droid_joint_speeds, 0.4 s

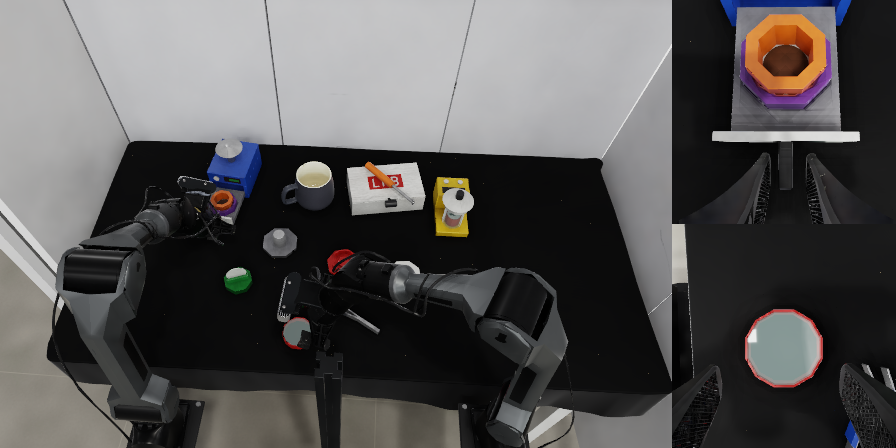R joints 59 99 -61 13 36 -33, 165 46 56, 4 41 -91, 100 -10 0, 74. L joints -4 98 -55 -10 20 16, 405 273 31, 49 -9 -87, -17 -98 0, 22. Camera -243 -19 961, 58 1 -81, 2 -100 0

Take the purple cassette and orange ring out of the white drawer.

[0.00, 0.00, 0.00, 0.00, 0.00, 0.00, 0.25, -0.02, -0.02, -0.37, 0.04, 0.22, -0.07, 0.22]
